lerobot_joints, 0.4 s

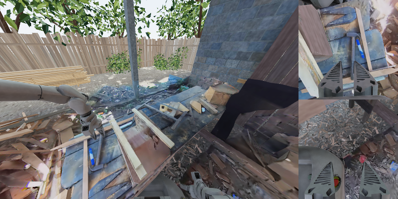R joints -87 -7 5 -101 4 -45 5, 228 -300 -178, 34 0 -94, 0 -100 0, 119. L joints -70 67 150 -94 27 -42 -41, 432 396 158, 2 0 -100, -31 95 -1, 48. Base. Camera 46 23 748, 84 -1 -54, -1 -100 1
{"right_j1.pos": -87.0, "right_j2.pos": -7.4, "right_j3.pos": 5.2, "right_j4.pos": -101.1, "right_j5.pos": 4.4, "right_j6.pos": -44.6, "right_j7.pos": 5.3, "right_grip.pos": 99, "left_j1.pos": -69.8, "left_j2.pos": 67.1, "left_j3.pos": 150.2, "left_j4.pos": -94.3, "left_j5.pos": 27.0, "left_j6.pos": -42.1, "left_j7.pos": -41.4, "left_grip.pos": 40, "forward.pos": 0.0, "left.pos": 0.0, "turn_left.pos": 0.0}

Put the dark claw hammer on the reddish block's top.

{"right_j1.pos": -87.0, "right_j2.pos": -7.4, "right_j3.pos": 5.2, "right_j4.pos": -101.1, "right_j5.pos": 4.4, "right_j6.pos": -44.6, "right_j7.pos": 5.3, "right_grip.pos": 99, "left_j1.pos": -56.2, "left_j2.pos": 66.9, "left_j3.pos": 147.3, "left_j4.pos": -87.5, "left_j5.pos": 36.9, "left_j6.pos": -39.4, "left_j7.pos": -30.1, "left_grip.pos": 39, "forward.pos": 0.0, "left.pos": 0.0, "turn_left.pos": 0.0}
